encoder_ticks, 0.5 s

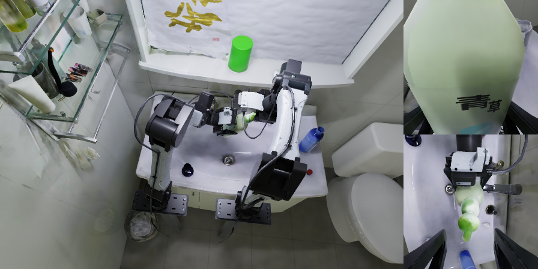R joints -11 85 90 -81 -18 -101, 299 -162 360, 28 26 -92, 96 0 29, 54. L joints -19 115 55 12 54 58, 352 -111 178, 10 -90 -43, -97 2 -26, 71. Camera -174 -3 1031, 48 3 -88, 10 -100 2
1925,3020,3072,1128,1838,898,54,1826,3352,2674,2185,2664,2710,71

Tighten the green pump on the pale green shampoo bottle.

1935,3034,3057,1113,1852,847,53,1834,3361,2658,2146,2720,2740,30
